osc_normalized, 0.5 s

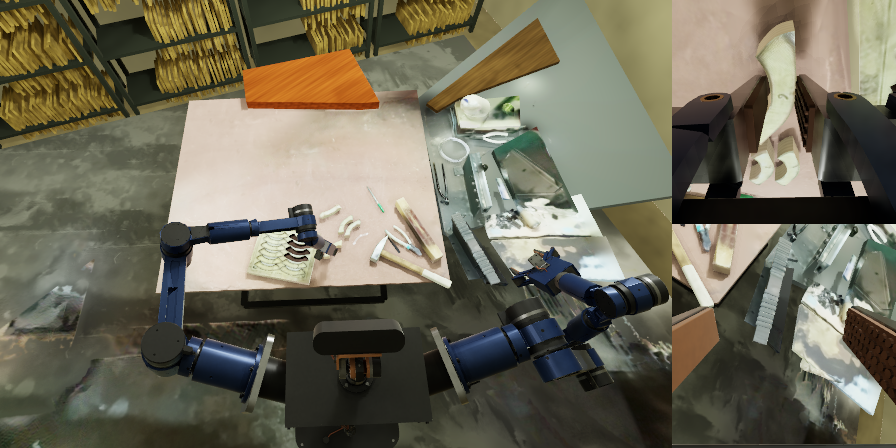R 244 -505 348, 59 -1 -81, 49 -80 36, 74. L 438 50 38, 28 -19 -94, 54 84 -2, 18. Camera -123 43 1332, 46 -1 -89, -4 -100 0

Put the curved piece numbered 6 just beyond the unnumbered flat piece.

[0.000, 0.000, 0.000, 0.000, 0.000, 0.000, -0.97, -0.010, -0.009, 0.125, 0.000, 0.000, 0.000, 1.00]
